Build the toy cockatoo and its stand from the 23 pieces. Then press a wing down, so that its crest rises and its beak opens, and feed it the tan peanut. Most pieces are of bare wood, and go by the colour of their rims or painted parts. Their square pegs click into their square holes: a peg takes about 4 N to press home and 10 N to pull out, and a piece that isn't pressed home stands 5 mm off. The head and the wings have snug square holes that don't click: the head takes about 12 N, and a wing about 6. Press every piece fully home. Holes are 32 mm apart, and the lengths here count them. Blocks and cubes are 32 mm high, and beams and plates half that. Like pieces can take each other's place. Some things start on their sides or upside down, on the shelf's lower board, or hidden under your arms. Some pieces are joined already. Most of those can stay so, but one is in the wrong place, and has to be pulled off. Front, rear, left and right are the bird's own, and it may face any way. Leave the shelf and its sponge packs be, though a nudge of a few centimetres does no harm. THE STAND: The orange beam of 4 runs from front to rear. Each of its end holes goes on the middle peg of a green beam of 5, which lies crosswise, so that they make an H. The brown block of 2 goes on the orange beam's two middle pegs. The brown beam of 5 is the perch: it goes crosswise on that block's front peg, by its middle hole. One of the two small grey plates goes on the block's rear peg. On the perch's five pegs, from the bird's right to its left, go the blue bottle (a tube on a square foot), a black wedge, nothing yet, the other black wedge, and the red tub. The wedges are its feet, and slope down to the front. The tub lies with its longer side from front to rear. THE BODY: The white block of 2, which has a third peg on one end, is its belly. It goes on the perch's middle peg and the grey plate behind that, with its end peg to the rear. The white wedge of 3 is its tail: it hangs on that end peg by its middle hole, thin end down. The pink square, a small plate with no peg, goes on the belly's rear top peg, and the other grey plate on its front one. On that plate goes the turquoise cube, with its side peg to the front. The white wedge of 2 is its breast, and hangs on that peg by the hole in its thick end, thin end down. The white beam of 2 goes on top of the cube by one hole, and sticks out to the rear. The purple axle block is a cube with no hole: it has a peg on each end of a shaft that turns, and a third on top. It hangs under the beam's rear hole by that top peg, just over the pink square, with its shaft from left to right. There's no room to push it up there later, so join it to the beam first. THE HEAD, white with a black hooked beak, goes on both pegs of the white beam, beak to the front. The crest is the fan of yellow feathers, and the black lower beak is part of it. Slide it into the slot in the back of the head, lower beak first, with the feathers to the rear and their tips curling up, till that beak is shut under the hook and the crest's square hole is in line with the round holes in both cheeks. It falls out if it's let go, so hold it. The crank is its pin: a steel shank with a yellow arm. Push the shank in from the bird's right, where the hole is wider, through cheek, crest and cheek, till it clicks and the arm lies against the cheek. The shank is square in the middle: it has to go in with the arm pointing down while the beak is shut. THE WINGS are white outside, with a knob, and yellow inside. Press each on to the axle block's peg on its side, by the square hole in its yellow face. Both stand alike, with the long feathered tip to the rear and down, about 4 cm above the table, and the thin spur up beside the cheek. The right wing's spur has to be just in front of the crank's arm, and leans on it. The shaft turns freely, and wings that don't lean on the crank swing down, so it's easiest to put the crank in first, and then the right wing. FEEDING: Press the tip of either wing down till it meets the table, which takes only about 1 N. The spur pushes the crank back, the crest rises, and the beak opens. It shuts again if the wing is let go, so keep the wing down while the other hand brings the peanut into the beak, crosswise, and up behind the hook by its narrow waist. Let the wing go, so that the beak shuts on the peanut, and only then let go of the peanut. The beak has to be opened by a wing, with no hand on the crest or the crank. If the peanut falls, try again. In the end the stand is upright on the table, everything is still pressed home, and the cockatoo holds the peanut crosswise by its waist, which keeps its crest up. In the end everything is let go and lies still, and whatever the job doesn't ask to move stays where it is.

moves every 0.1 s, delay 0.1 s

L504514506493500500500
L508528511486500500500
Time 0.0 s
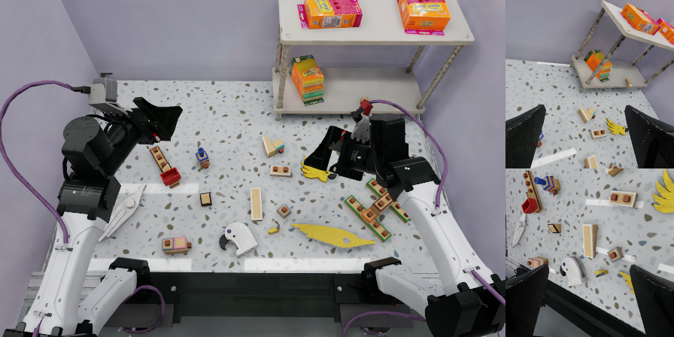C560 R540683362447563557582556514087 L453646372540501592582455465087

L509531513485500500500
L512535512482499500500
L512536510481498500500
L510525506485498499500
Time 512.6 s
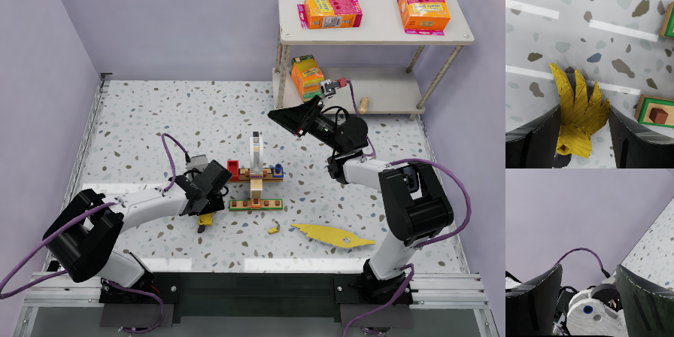C560 R510666389415474547506582558058 L468734354494586550598495519051

L488512490496501507490
L488512490496501507490
L488512490496501507490
L488512490496501507490
L487512490496501507490
L489511491496501507490
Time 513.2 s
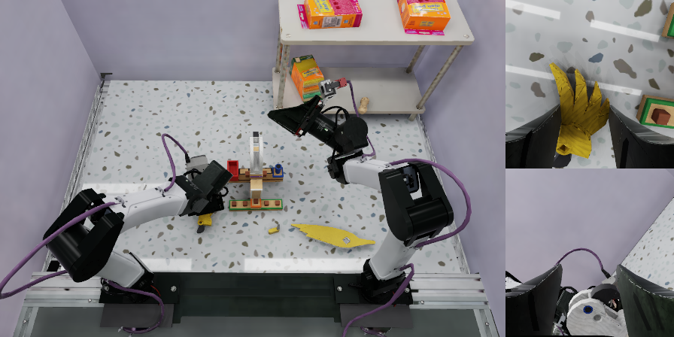C560 R510666389415474547507582558058 L467735354493586550598496519051

L492507493497501505490
L494504495498500504490
L495503496499500503490
L495503496499500503490
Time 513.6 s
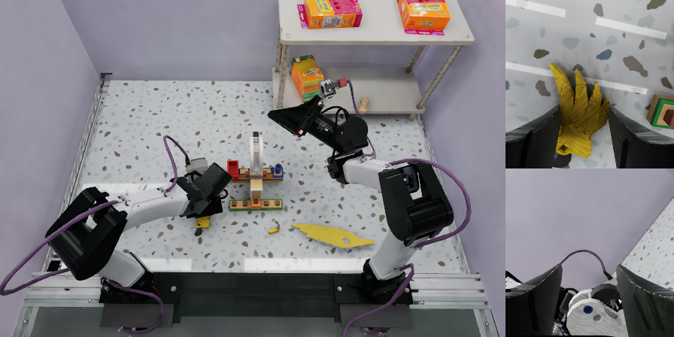C560 R510666389415474547506582558058 L466736353491587549598499519051

L495503496499500503514
L495503496498500503514
L495503496498500503514
L495503496498500503500
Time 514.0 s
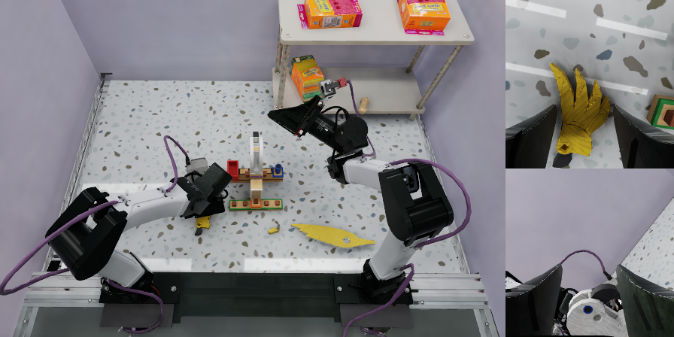C560 R510666389415474547506582558058 L466736353491587549598500519063

L495503496498500503500
L495503496498500503500
L495503496498500503500
L498501498499500501500
L502499501500500499500
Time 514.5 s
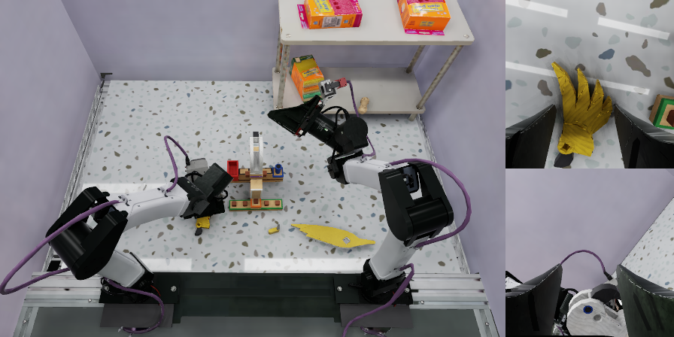C560 R510666389415474547507582558058 L465737352490587548598501519064

L503479495
L503459488
L499440482
L496426482503501497500
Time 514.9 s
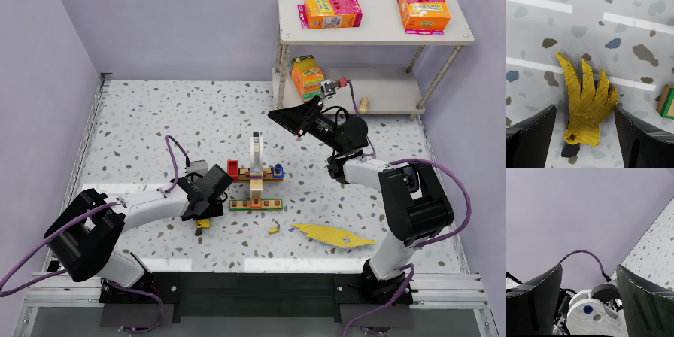C560 R510666389415474547507582558058 L465733349489588547599503517064

L488425478501504500500
L481430472497508505500
L482440471493515509500
L484448472492520511500
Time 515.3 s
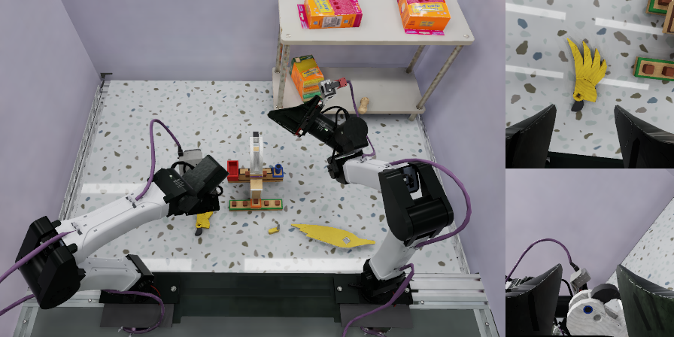C560 R510666389415474547507582558058 L464711345494586550599500512064

L488459475492523512500
L492466476491526512500
L497471480491527510500
L500474483491527509500
